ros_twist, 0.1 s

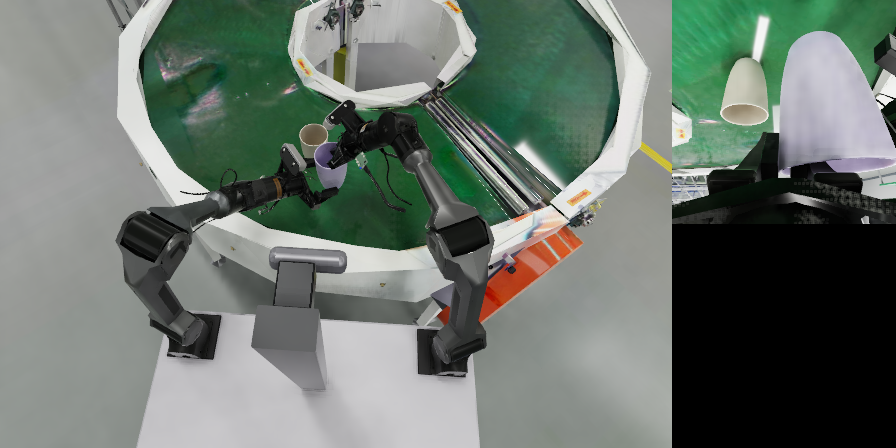R 418 -19 213, 32 55 -77, -83 55 5, 7. L 369 17 162, 52 -79 -32, 83 56 -2, 85. Camera -187 -41 987, 46 2 -89, 6 -100 1

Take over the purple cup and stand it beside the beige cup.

right_twist: {linear: {x: 0.000, y: 0.000, z: 0.000}, angular: {x: 0.00, y: 0.00, z: 0.00}}
right_gripper: {position: 0.000}
left_twist: {linear: {x: 0.014, y: -0.024, z: 0.001}, angular: {x: 0.00, y: 0.00, z: 0.00}}
left_gripper: {position: 0.085}
